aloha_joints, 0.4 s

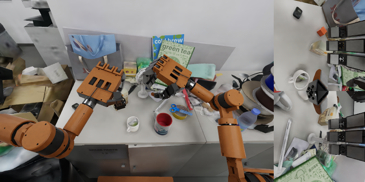R joints 124 -90 -87 -80 -84 -59 100, 560 -80 176, 6 24 -97, -98 -15 -10, 36, tips -133 -56 129, -135 -96 128, -111 -122 126, -91 -150 113. L joints -153 -74 2 124 36 -86 105, 485 87 194, 6 0 -100, 89 45 5, 32, tips -134 63 125, -128 101 124, -103 126 124, -80 151 112. Torso joints 607. Base. Head 0 46. Camera 85 1 656, 69 0 -72, 1 -100 1
[-2.665, -1.290, 0.040, 2.156, 0.627, -1.499, 1.832, 0.27, -0.134, 0.063, 0.125, -0.128, 0.101, 0.124, -0.103, 0.126, 0.124, -0.080, 0.151, 0.112, 2.160, -1.570, -1.515, -1.399, -1.458, -1.026, 1.753, 0.31, -0.133, -0.056, 0.129, -0.135, -0.096, 0.128, -0.111, -0.122, 0.126, -0.091, -0.150, 0.113, 0.607, 0.000, 0.000, 0.000, 0.000, 0.804]

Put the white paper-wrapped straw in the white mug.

[-2.665, -1.290, 0.040, 2.156, 0.627, -1.499, 1.832, 0.26, -0.134, 0.064, 0.124, -0.128, 0.101, 0.124, -0.103, 0.126, 0.124, -0.079, 0.150, 0.112, 2.195, -1.558, -1.436, -1.326, -1.527, -1.282, 1.711, 0.31, -0.133, -0.056, 0.129, -0.135, -0.096, 0.128, -0.111, -0.122, 0.126, -0.091, -0.149, 0.113, 0.607, 0.000, 0.000, 0.000, 0.000, 0.802]
